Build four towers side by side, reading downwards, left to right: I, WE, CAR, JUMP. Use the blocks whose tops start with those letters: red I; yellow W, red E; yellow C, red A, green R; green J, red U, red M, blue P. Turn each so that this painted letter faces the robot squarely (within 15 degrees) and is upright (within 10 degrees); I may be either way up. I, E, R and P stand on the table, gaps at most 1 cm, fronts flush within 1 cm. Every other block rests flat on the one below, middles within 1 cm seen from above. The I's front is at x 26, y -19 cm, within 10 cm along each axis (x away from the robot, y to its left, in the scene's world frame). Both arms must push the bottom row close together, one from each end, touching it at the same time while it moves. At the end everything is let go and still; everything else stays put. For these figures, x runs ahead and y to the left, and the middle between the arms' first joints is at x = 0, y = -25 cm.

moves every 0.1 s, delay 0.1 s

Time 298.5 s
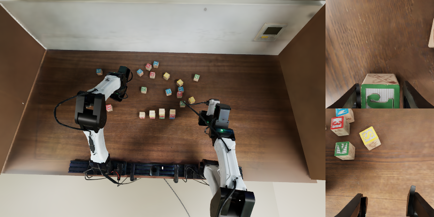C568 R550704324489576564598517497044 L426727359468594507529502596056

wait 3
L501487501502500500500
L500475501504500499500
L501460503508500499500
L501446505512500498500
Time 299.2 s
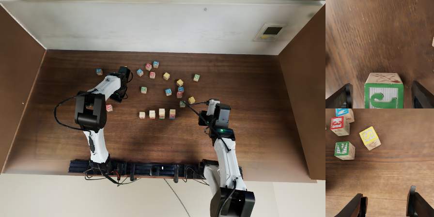C568 R550704324489576564598517497044 L426725358467594507529502596056

L501455505506499494500
L502473503498498490500
L504489506492497487500
L504497508490496484500
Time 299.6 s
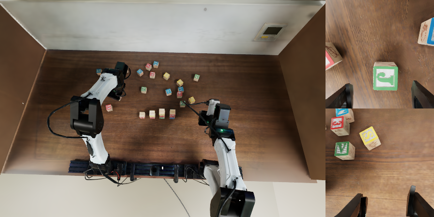C568 R550704324489576564598517497044 L427714358472596506528502596056

L503502507486515486500
L504501506486534487500
L505498506486550487500
L504496506486558487500
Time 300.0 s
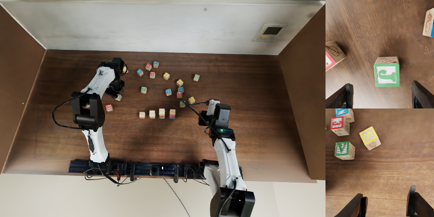C568 R550704324489576564598517497044 L427716358480598494548515587056

L502497506486562487500
L502498506487563486500
L501498505488564485500
L502498505488564484500
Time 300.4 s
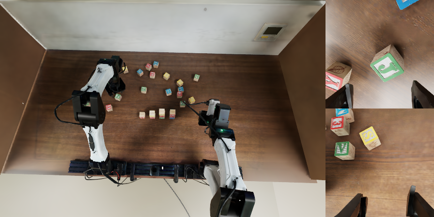C568 R550704324489576564598517497044 L428716358484598488589519542056

L501497505489565483500
L502497506490565481500
L502497505494547485500
L502498506498528489500
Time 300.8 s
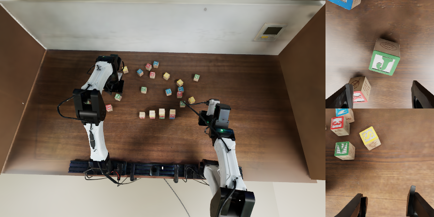C568 R550704324489576564598517497044 L428716357488598482598509482056

L501497505500514492500
L501497505500507493500
L501497505501504494500
L501497505501502495500
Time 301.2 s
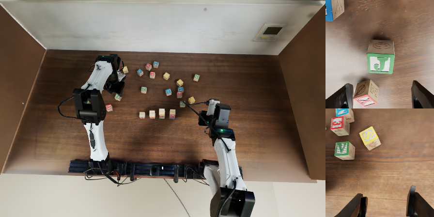C568 R550704324489576564598517497044 L428716358489598483596506471056

L500498504501500496500
L501498503
hold
hold
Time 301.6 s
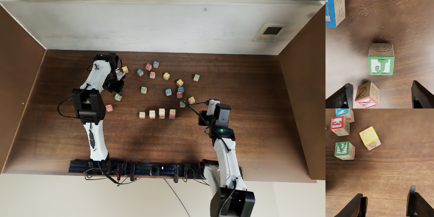C568 R550704324489576564598517497044 L428715359492598483596502470056

hold
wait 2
L499507500499501500500
L499513500497501501500
L499518500496502501500
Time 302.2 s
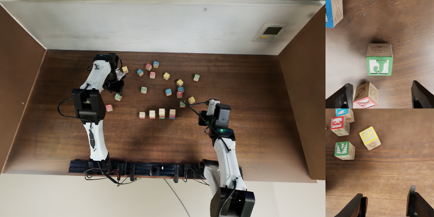C568 R550704324489576564598517497044 L428716358493598482595502470056

L499520501496503501500
L499518501498503501500
L499514503499502501500
L499512502
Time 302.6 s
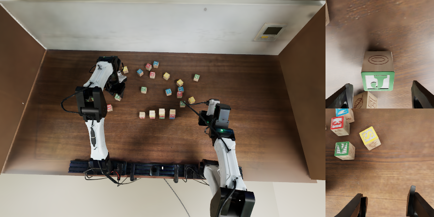C568 R550704324489576564598517497044 L428722358492597477595500469056

L499511501499501501500
L499510501
L499510501499501501500
L499511501
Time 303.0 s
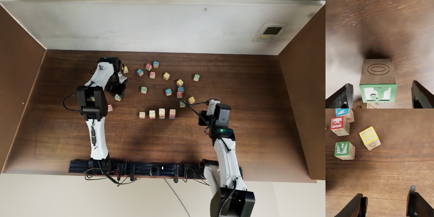C568 R550704324489576564598517497044 L428725358492597476595500469056

L499508501
L499506501
L499505501
L499505501
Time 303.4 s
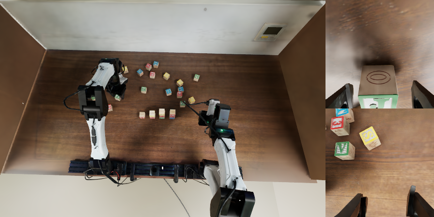C568 R550704324489576564598517497044 L428727358492597475595500469056

L499505499
L499505499
L499505499
L499504498
L499504498
L499504497
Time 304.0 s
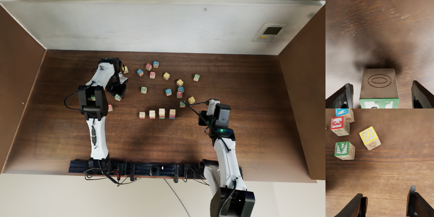C568 R550704324489576564598517497044 L428727359492597476595500469056

L499503497
L499502497
L499502498
hold
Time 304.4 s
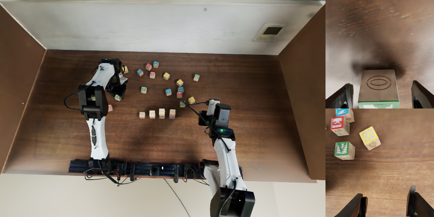C568 R550704324489576564598517497044 L428728358492597475595500468056

hold
hold
hold
L500499500499500500465
L500499500499500500465
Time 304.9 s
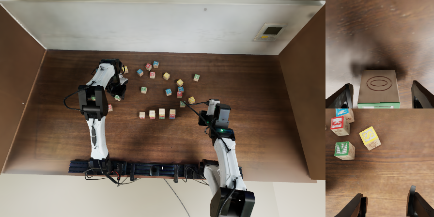C568 R550704324489576564598517497044 L428728358492597475595500468037

L500500502500500500483
L500499502500500500491
L500499502500500500491
L500499502500500500491
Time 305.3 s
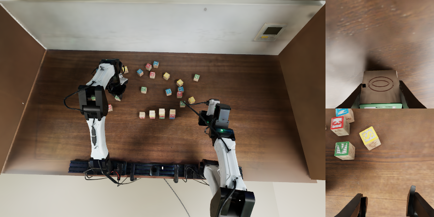C568 R550704324489576564598517497044 L428728358492596475595500468030

L500489502502500500490
L500479502504500500490
L500464502507500500490
L500448504510500500490
